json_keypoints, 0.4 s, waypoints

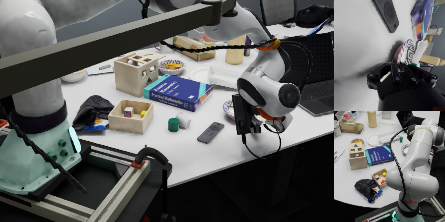R 569 -414 19, 63 38 -68, 59 33 74, 15. Camera -514 -541 666, 80 33 -50, 39 -92 0
{"arm": {"points": [493.1, -460.0, 100.2, 558.1, -419.7, 6.1, 579.0, -408.0, 32.2]}}

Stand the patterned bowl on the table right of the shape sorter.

{"arm": {"points": [496.3, -459.7, 99.8, 562.2, -419.7, 6.2, 583.0, -408.4, 32.3]}}
